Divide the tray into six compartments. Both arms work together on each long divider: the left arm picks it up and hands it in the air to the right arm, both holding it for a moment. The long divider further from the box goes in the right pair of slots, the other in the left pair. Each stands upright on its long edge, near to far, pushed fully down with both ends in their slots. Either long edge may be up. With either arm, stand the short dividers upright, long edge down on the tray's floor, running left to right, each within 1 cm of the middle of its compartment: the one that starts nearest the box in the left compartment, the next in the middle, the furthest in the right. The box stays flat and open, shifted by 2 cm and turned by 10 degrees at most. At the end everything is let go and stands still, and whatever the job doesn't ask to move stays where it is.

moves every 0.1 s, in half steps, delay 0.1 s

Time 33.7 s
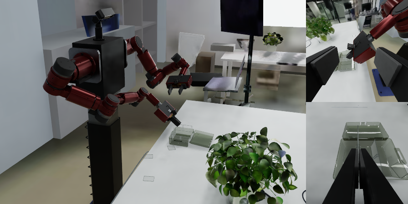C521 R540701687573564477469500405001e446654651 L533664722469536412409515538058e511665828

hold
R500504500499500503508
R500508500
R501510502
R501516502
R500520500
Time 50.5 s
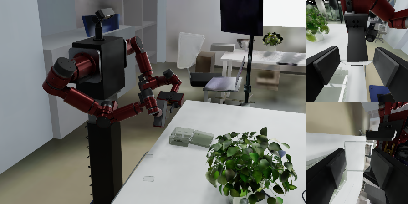C521 R518682679523541588512409540039e439670632 L518676679471528409405500530050e504670799

L500500500500500500491
L500500500500500500491
L500500500500500500491
L500500500500500500495
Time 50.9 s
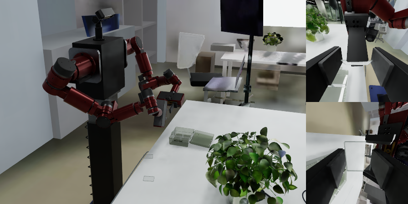C521 R518682679523541588512409540039e439670632 L518676679471528409405500530047e504670799

L500500500500500500495
L500500500500500500495
L500500500500500500506
hold
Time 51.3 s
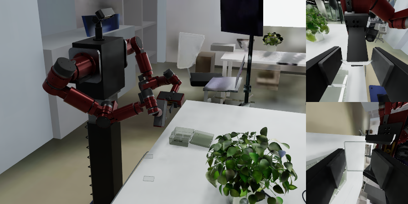C521 R518682679523541588512409540039e439669632 L518676679471528409405500530047e504670799

hold
R500500500500500500515
R500500500500500500515
hold
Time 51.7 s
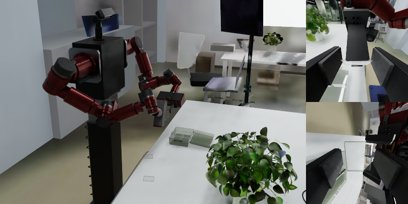C521 R518682679523541588512409540054e439670632 L518676679471528409405500530047e504670799

hold
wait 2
R497496492
R495494485
R491496469494498494511 L504502501503498501500
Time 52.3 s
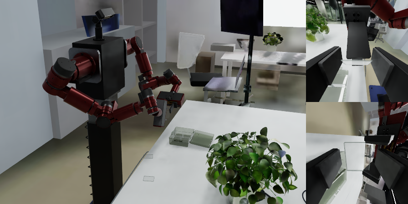C521 R517681678523541588512409540054e439670631 L518676679471528409405500530047e504670799

R487496458487494488511 L507504502507496502500
R483508447476488479500 L516508503517490505500
R479520440464482470500 L527514505524484508500
R477534440453470463500 L536518506529476511500
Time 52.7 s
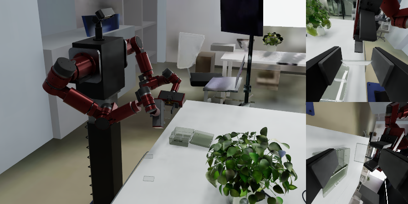C521 R514682668522551583496415553065e438670626 L521678679475536410403494524047e505669799

R475546441446462460500 L543520508534470511500
R473546442444458462500 L541520509533466510500
R472546444446454466500 L539520508531462508500
R474546444448450472500 L534520507528460507500
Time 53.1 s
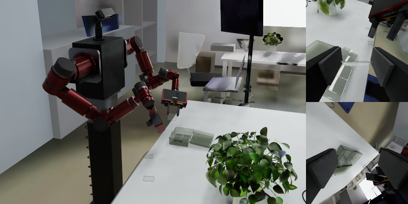C521 R507692654518578560450455573065e437669619 L531684682496559420402482492047e506667795

R473546442447446476500 L532518508525458506500
R473544442448444480500 L529518509522458503500
R473544442449442486500 L527520510520456502500
R473542442451440494500 L524518508514454497500
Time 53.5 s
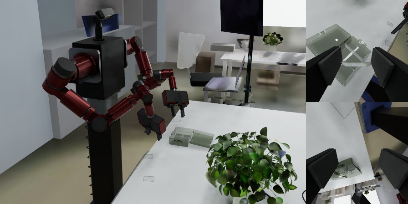C521 R502702641511594532416492553065e436668613 L539688684520573435412485456047e502666787

R474540444453438498500e501494491 L520518508513454495500
R478536449458444502500e501496497 L519520510511454494500
R479532459464450506500 L518518509505454490500
R485522469474464505500 L514520510502454489500e445510464
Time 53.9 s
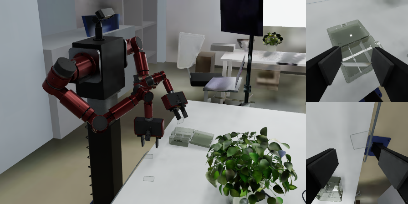C521 R497710630502600502401502512065e437667611 L545692687546575453434494425047e494667779

R488516479485478505500 L512520511502456487500e445506464
R494508489492490503500 L510522509498460484500
L508526510497464484500
L505526509498474488500
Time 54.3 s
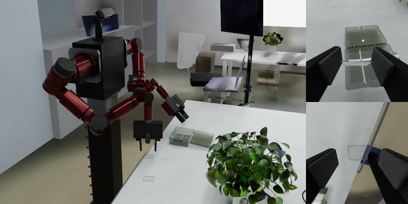C521 R495712628501600495400501502065e437666610 L549697690568568471461499408047e485668774

L502524506499484492500
L501520502499492496500
L498516501e482506496
L498508501e484504497
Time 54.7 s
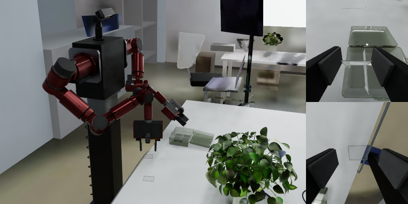C521 R495712628501600495400501502065e437666610 L550700691572565476468500405047e483669772

L496504501
hold
hold
hold
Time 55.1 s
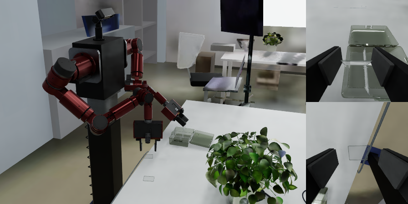C521 R495712628501600495400501502065e437666610 L549701691572565476468500405047e481669772

hold
R499506498500498500495 L500502500500502500509
R499514498500498500495
R499526498500498500495 L499502503498502501500
R499536496 L498504501496504501500
R497538497 L499508503498506501500
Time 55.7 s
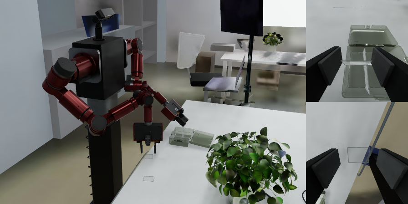C521 R495717627501600495400501501058e435667610 L549702691571565474466499406048e481670773

R497536497499498503500 L499510503
R499526496 L499510503e485510505
R499516498 L500508500e484508502
R500508500 L497508499
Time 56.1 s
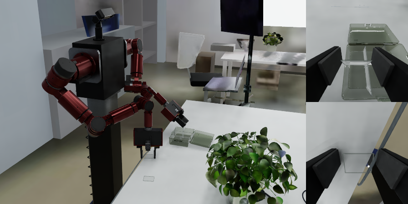C521 R495722626500600495400500500058e434669610 L549703691571565472465499406048e480672775

L498504501
R498500501
hold
R498498501
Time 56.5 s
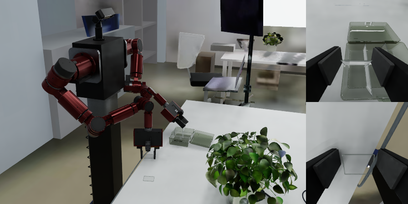C521 R495723627500600495400500500057e434669610 L549704691571565472465499406048e479672775

hold
hold
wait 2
L500502500498500501500
L500504500
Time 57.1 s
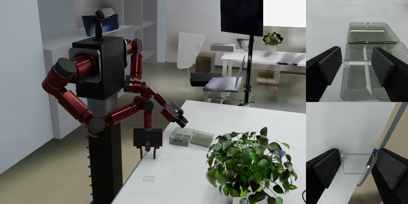C521 R495723627500600495400500500057e434669610 L549704691571565472464498407048e479672775

L500510500497500499500
L500514500
L501516502
L500516500
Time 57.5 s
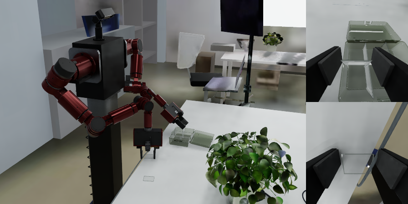C521 R495723627500600495400500500057e434669610 L549707691571564471464497407048e479673776

L500512500
L501508502
hold
hold
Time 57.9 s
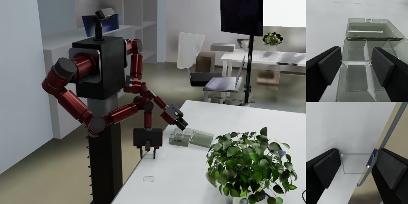C521 R495723627500600495400500500057e434669610 L549708691571564471464497407048e479673776

hold
hold
hold
R500502500
hold
hold
hold
hold
R500498500
R500496500
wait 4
R500502500
hold
hold
hold
R500502500500500500495 L500500500498502501514
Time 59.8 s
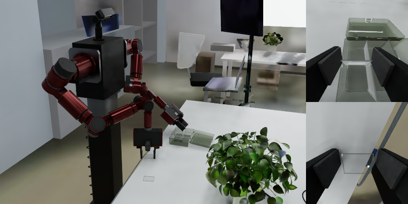C521 R495722627500600495400500500057e434669610 L549709691571564471464497407048e479673776

R500502500500500500495 L500500500498502501508
R500500500500500500495
R500500500500500500495
R500500500500500500495
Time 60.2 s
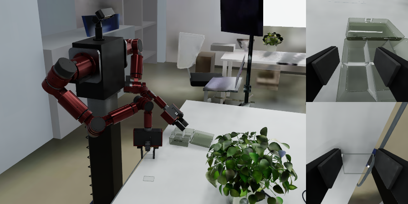C521 R495723627500600495400500500049e434669610 L549709691571564470464496407056e479674777

R500500500500500500495
R500500500500500500495
R500500500500500500495
R500500500500500500495
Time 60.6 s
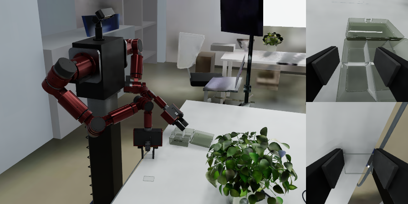C521 R495723627500600495400500500044e434669610 L549709691571564470464496407056e479674777

R500500500500500500495
R500500500500500500495
R500500500500500500495
R500500500500500500495
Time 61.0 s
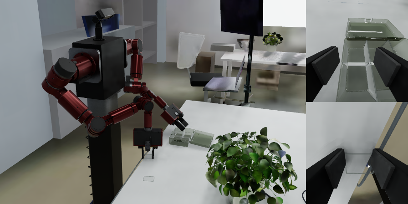C521 R495723627500600495400500500040e434669610 L549709691571564470464496407056e479674777

R500500500500500500495
R500500500500500500495
R500500500500500500495
R500500500500500500495
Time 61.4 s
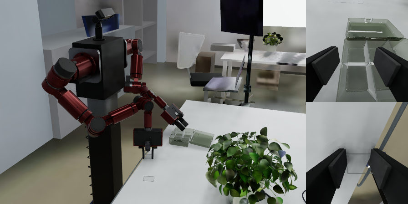C521 R495723627500600495400500500035e434669610 L549709691571564470464496407056e479674777

R500500500500500500495
R500500500500500500495
R500500500500500500495
R500500500500500500495
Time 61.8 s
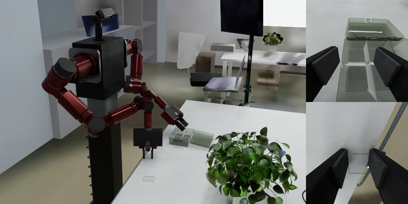C521 R495723627500600495400500500031e434669610 L549709691571564470464496407056e479674777

R500500500500500500495
R500500500500500500495
R500500500500500500495
R500500500500500500495
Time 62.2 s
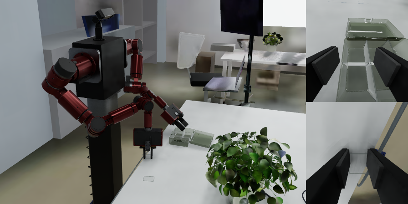C521 R495723627500600495400500500025e434669610 L549709691571564470464496407056e479674777

R500500500500500500495
R500500500500500500495
R500500500500500500495
R500500500500500500495
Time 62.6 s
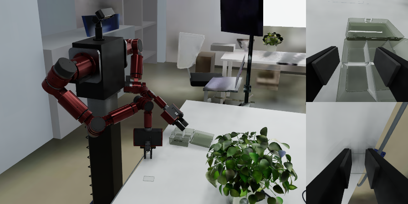C521 R495723627500600495400500500019e434669610 L549709691571564470464496407056e479674777

R500500500500500500495
R500500500500500500495
R500500500500500500495
R500500500500500500495
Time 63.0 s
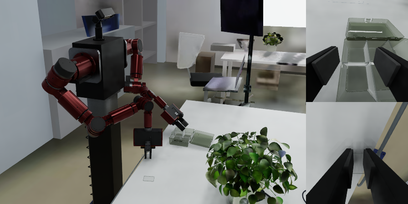C521 R495723627500600495400500500013e434669610 L549709691571564470464496407056e479674777

R500500500500500500495
R500500500500500500495
R500500500500500500495
R500502500500500500495
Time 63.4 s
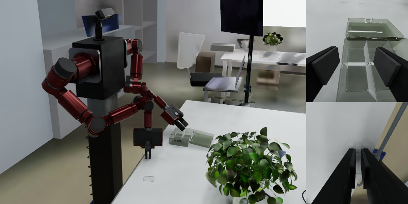C521 R495722627500600495400500500003e434669610 L549709691571564470464496407056e479674777

hold
hold
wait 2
R498494501 L498492501
R498488501 L496486501
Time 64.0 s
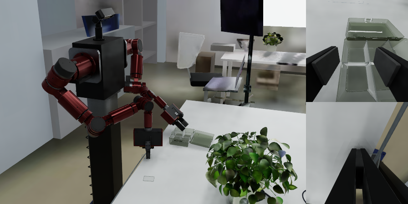C521 R495722627500600495400500500000e434669610 L549708691571564470464496407056e479674777

R505476509500490494500 L494480500499504504495
R511468519499480490500 L491474499499508509495
R519462536494466483500 L493474498495516517495
R529456551491454475500 L494478496493524524495
